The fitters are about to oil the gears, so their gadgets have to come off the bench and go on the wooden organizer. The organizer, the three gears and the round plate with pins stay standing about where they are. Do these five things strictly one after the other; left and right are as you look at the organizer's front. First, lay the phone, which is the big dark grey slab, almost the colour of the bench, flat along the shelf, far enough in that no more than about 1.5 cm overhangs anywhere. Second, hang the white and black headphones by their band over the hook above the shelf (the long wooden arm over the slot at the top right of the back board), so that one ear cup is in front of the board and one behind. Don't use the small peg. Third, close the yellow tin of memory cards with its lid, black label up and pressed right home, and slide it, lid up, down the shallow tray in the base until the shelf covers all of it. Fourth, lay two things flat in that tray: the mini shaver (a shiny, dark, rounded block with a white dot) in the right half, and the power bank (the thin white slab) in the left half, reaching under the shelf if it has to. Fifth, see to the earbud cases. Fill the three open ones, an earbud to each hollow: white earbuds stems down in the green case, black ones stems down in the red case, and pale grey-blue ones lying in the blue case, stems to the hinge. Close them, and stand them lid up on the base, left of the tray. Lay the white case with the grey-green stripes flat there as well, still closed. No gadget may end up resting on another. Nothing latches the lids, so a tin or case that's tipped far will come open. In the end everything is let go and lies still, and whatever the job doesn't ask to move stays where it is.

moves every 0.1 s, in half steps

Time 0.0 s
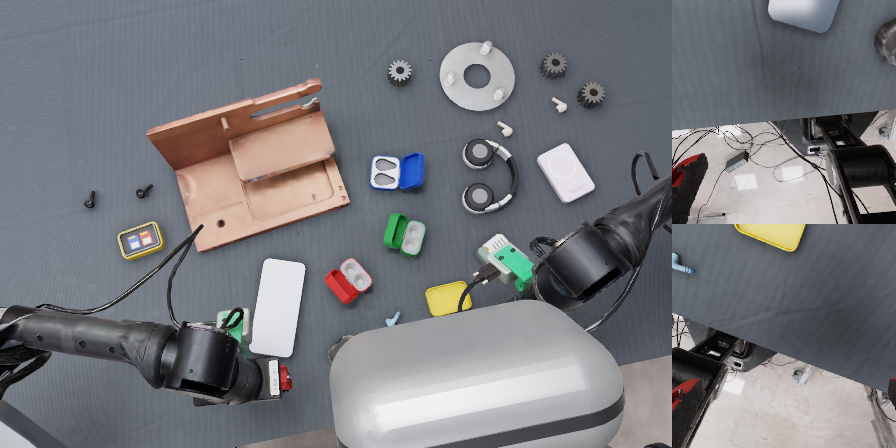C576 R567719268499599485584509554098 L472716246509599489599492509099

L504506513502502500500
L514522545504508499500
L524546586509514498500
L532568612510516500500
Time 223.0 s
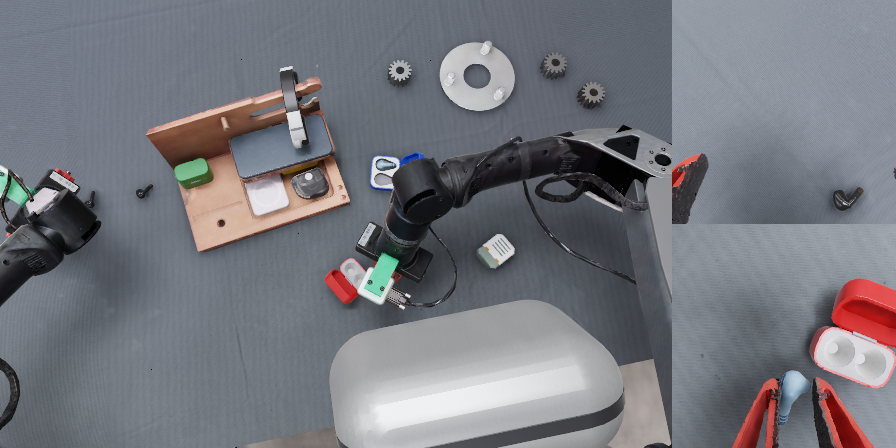C576 R521743287484594469412501548015 L382732317444575534552500585099

R484516670500584498490
R499512685502586498490
R513506678504578501490
R519500644504562501490
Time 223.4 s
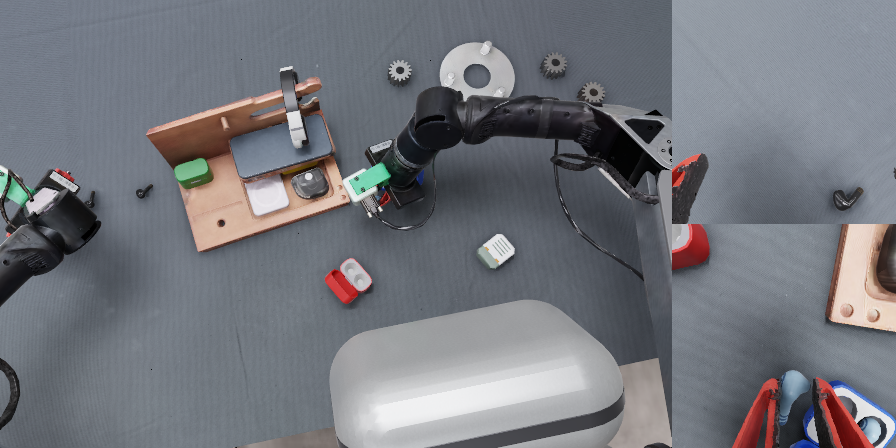C576 R519746325469594485457501590015 L382732317444575534552500585099

R517498591502540500490
R507498538502518500490
R500498508
hold
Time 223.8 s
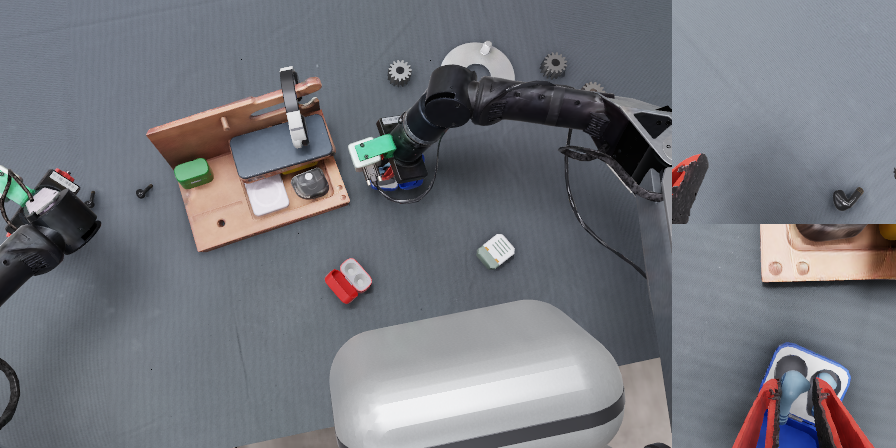C576 R521746333468594489470500595015 L382732317444575534552500585099

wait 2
R500510498502504500490
R501522496502508500490
R505528495502508500490
R505530493502508500490
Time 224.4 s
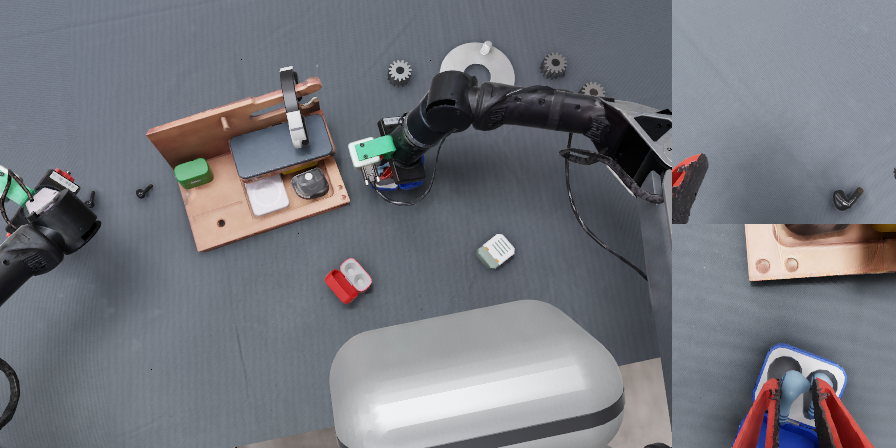C576 R521748334466594494475497597015 L382732317444575534552500585099

R503526493
R501520494
R501512496
R501508496
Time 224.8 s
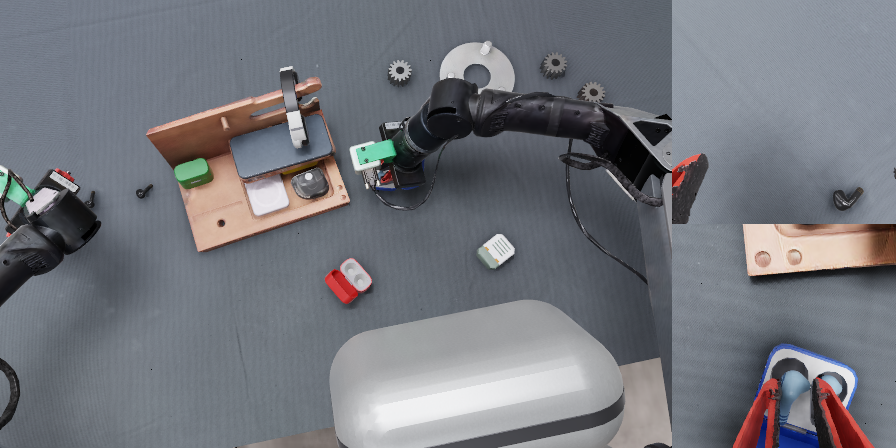C576 R521750334466594494476497597015 L382732317444575534552500585099

R499506496
R498506498
R498506498500498500514
R498506498500498500510
R499504496500500500507
R500502498
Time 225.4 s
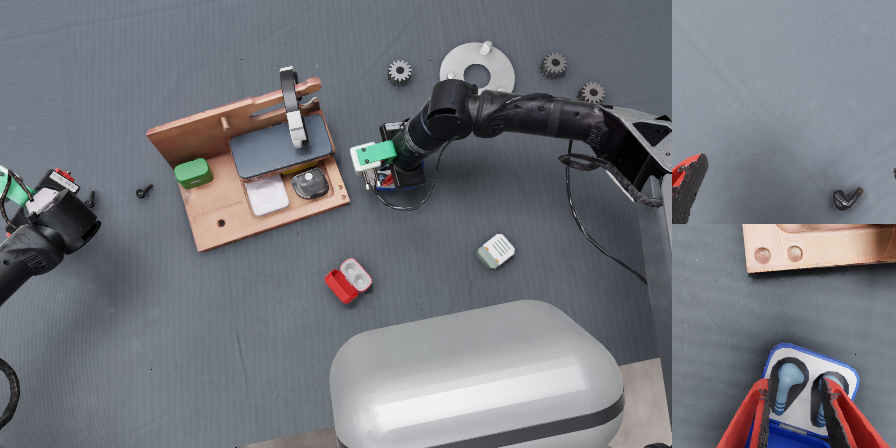C576 R522751334466594495476497597025 L382732317444575534552500585099

hold
hold
R504482501
R510462502
R513436505500502500515
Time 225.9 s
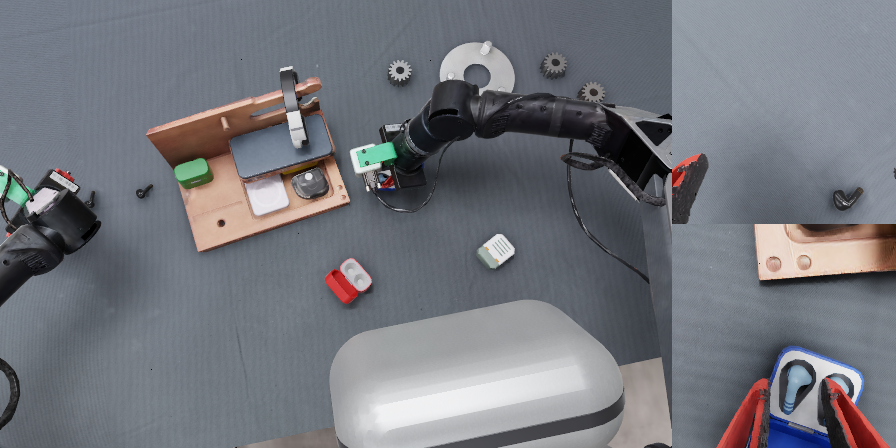C576 R522748332466594493476498597028 L382732317444575534552500585099

R516414511500502498515
R512438512502500498508
R506470513
R505492505
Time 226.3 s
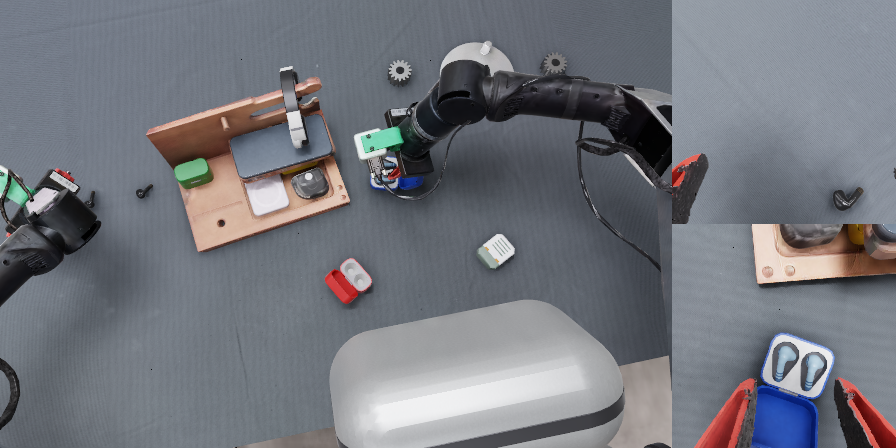C576 R523738334466594495476497597039 L382732317444575534552500585099

R504498501
R504498501
R504498501
R504498501
hold
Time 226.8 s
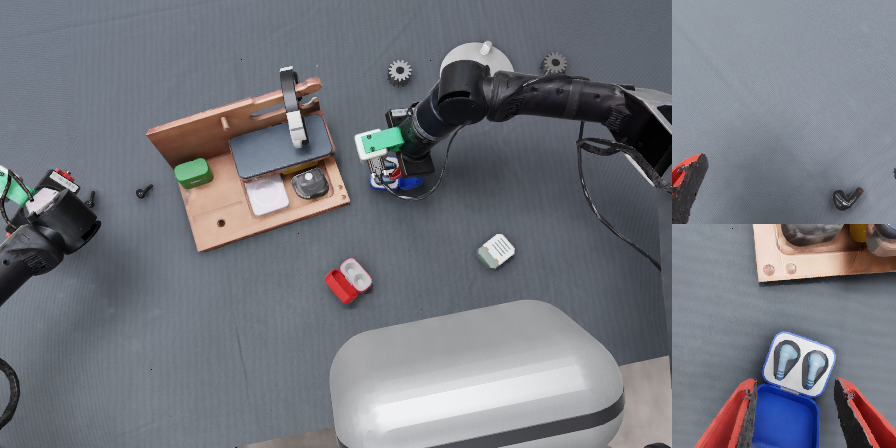C576 R523738334466594495476497597039 L382732317444575534552500585099

hold
hold
R513502498501498494500
R543502498506490481500
R575500500511480465500
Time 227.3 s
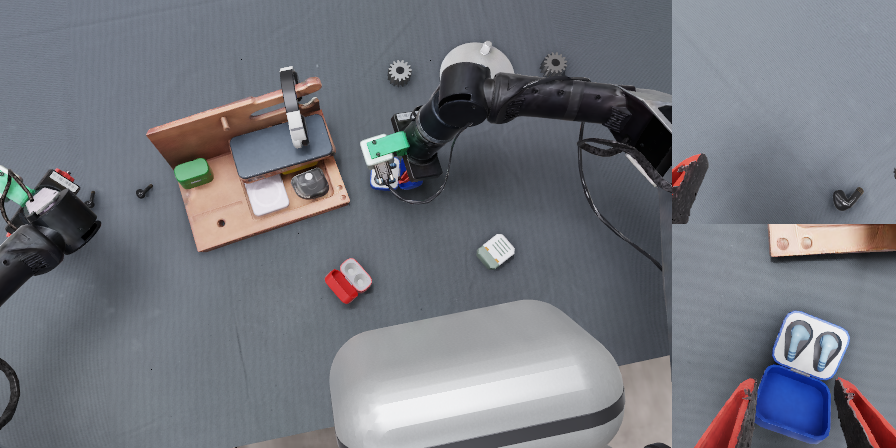C576 R529739333476597494471499596039 L382732317444575534552500585099

R594492508512476458500
R587482513511480461500
R559482511509488475500
R525490509506494489500
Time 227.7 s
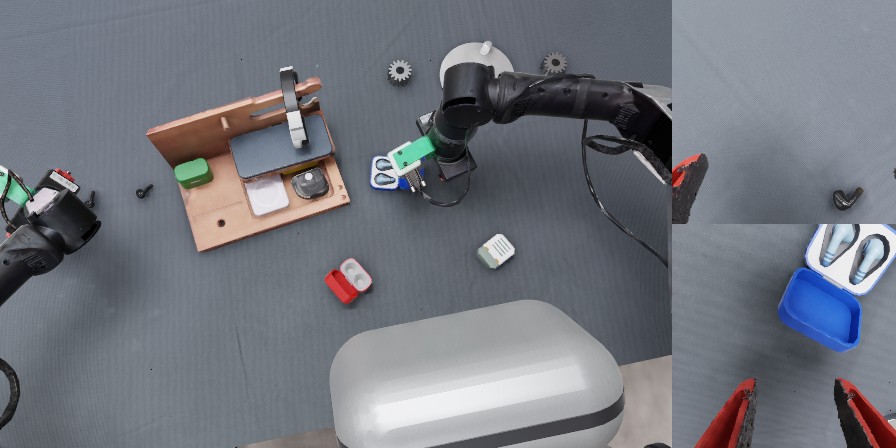C576 R544738334499600499460501592039 L382732317444575534552500585099

R505496505
R499498504
R497498504
R499498504
R499498504
R497498504
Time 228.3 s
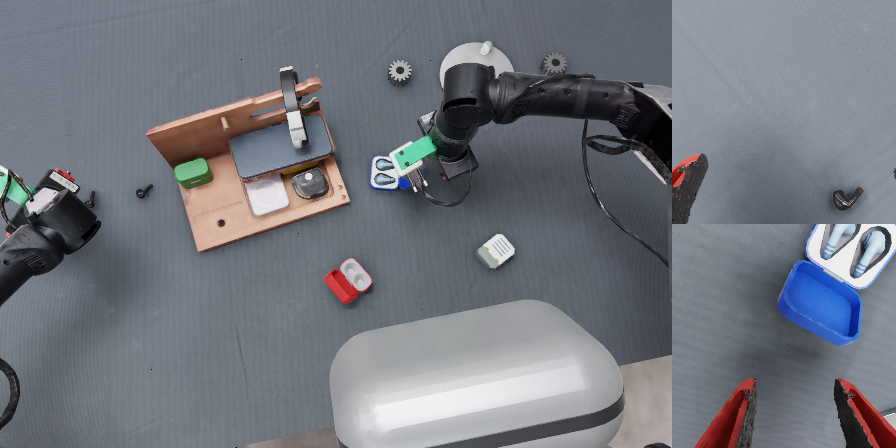C576 R545738334500600499459501591039 L382732317444575534552500585099

hold
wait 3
R498508500500500502461
R498520500500500502461
R498524498498500500476
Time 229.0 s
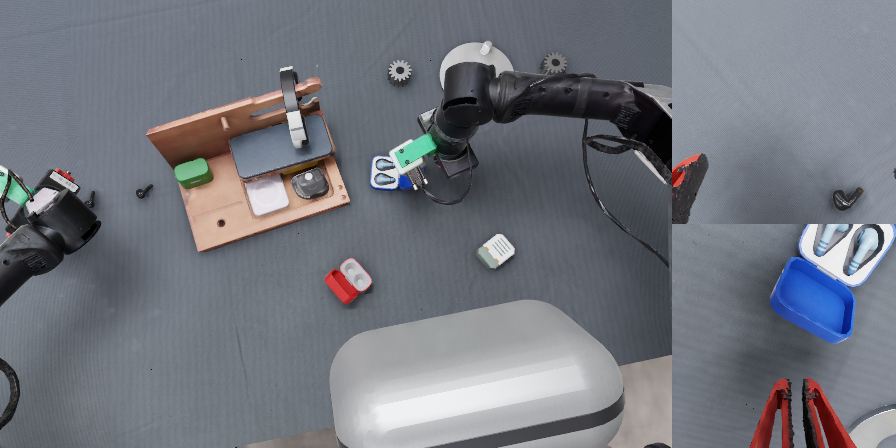C576 R545738335500600501459499591002 L382732317444575534552500585099

R499526496
R495526495
R493526495
R493526493
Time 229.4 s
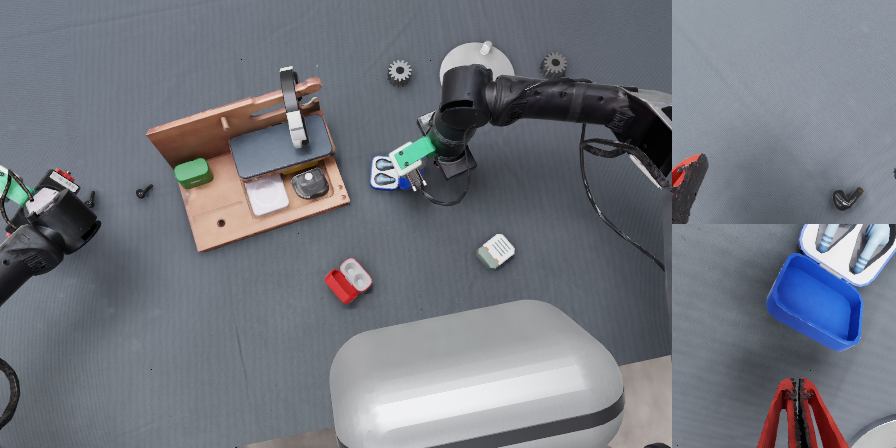C576 R545742336501600500459500591000 L382732317444575534552500585099

R493526493
R493524493
R493524495
R493524495
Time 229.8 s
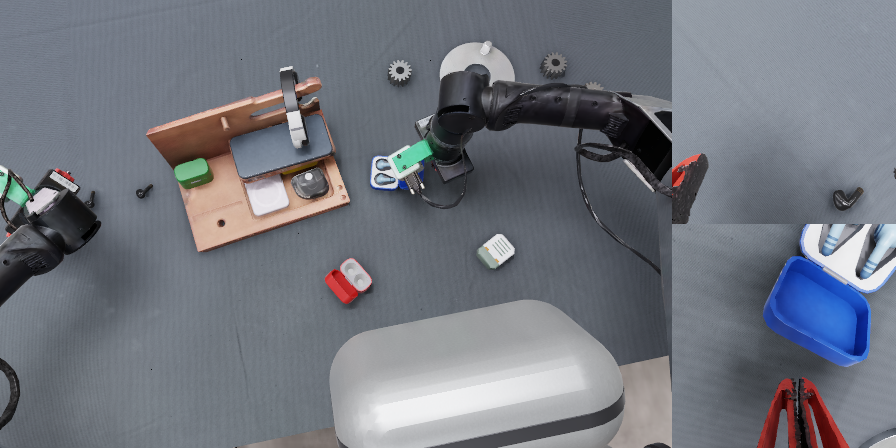C576 R545745336501600500459500591000 L382732317444575534552500585099

R495526493
R491514494
R487502495
R482494497
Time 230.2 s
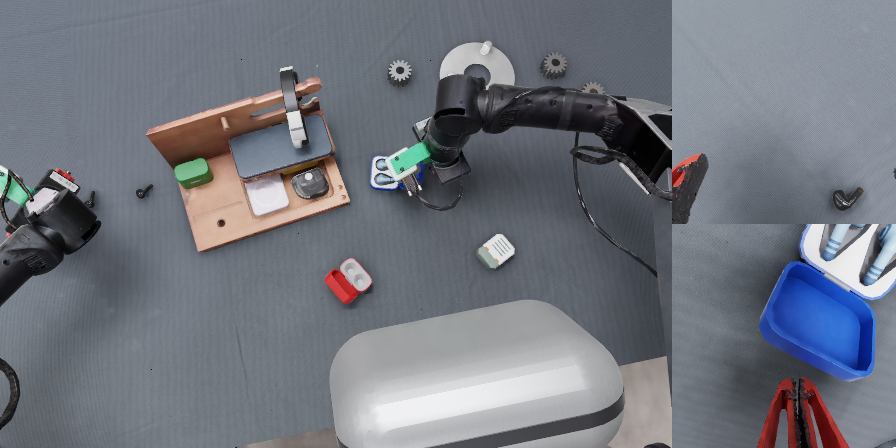C576 R544747336501600500459500591000 L382732317444575534552500585099

R482490499
R480488496
R482488499
R482490499
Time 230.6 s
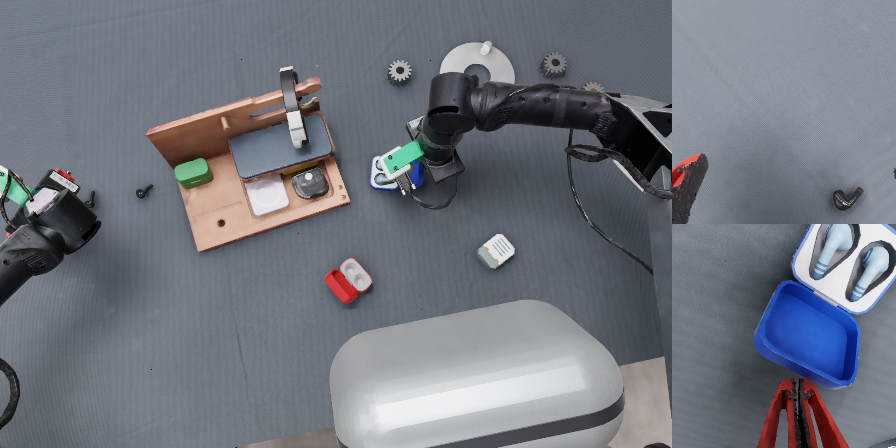C576 R541745336500600500458500591000 L382732317444575534552500585099

R482490499
R480490498
R478492498
R478494496
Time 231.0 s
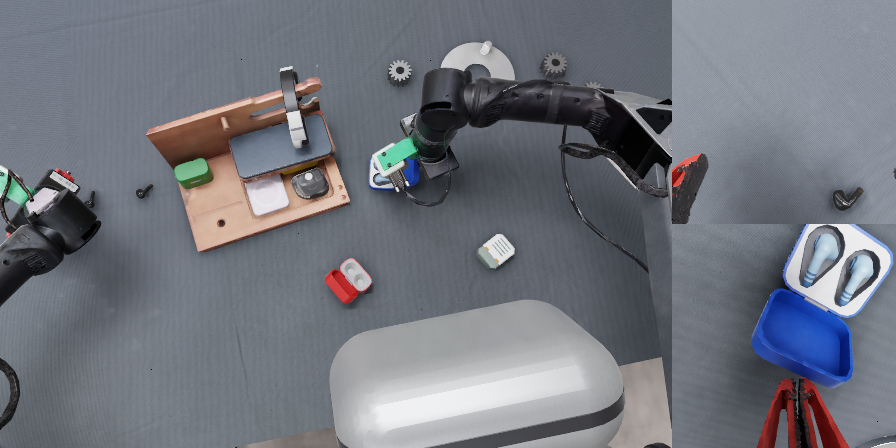C576 R538744336500600500459500591000 L382732317444575534552500585099

R476496495
R476496495
R476496495
R474498497
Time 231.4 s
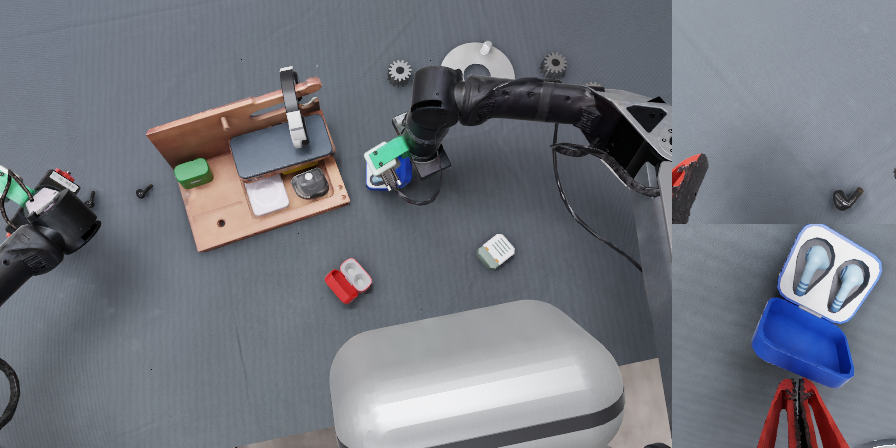C576 R535743337500600500459500591000 L382732317444575534552500585099

R472500497
R472500497
R472500495
R472504495
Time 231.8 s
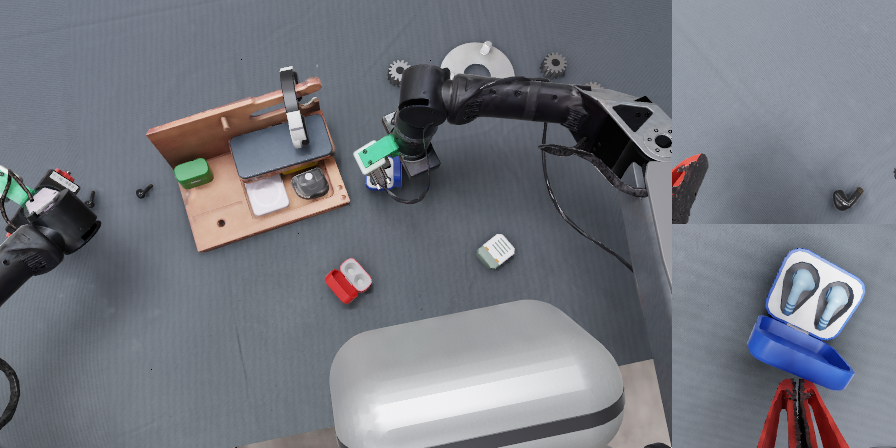C576 R531743337500600500459500591000 L382732317444575534552500585099

R472510495
R474512495
R475512493
R476514495
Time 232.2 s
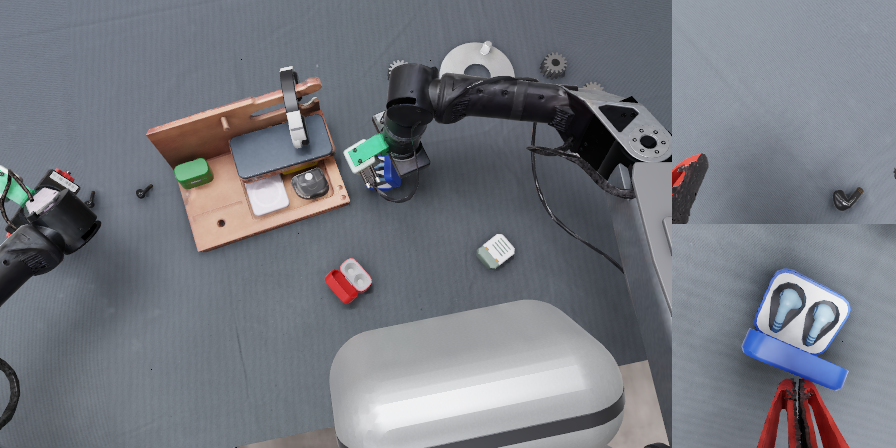C576 R527743338500600500459500591000 L382732317444575534552500585099

R479518494
R483514493
R485514493
R485516495
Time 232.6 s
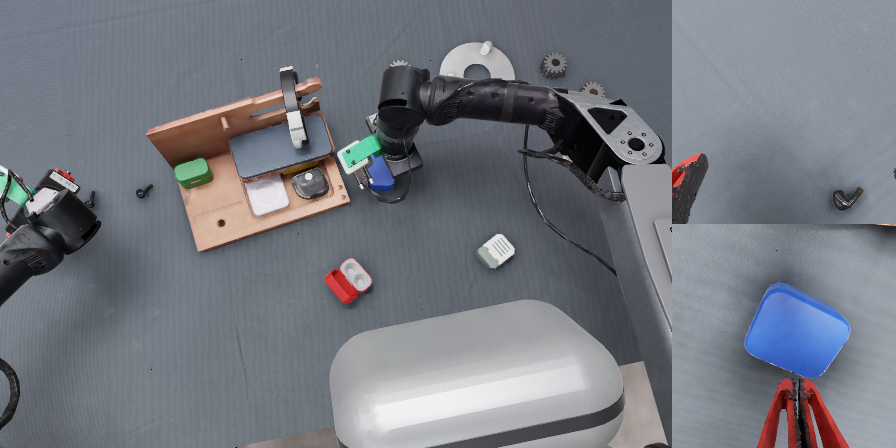C576 R525745338501600500459500591000 L382732317444575534552500585099

R485516495
R483510493
R483504495
R484502497
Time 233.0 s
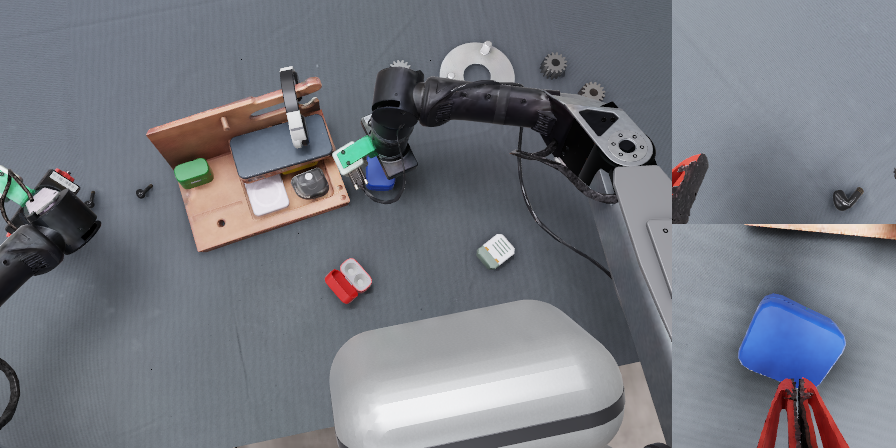C576 R523746338501600500459500591000 L382732317444575534552500585099

R484502497
R485500495
R487500495
R495488495500500502540
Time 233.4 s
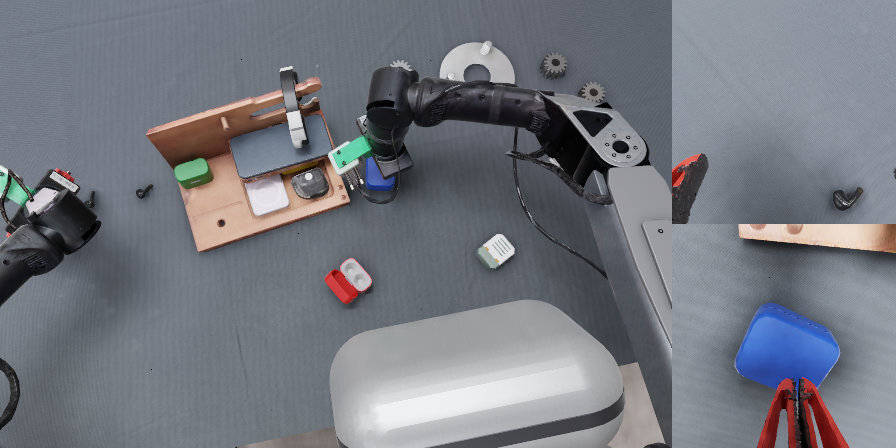C576 R522746338501600500459500591000 L382732317444575534552500585099

R501476494500500502540
R501478496500500502540
R504490503500502500540
R504498499498502500540
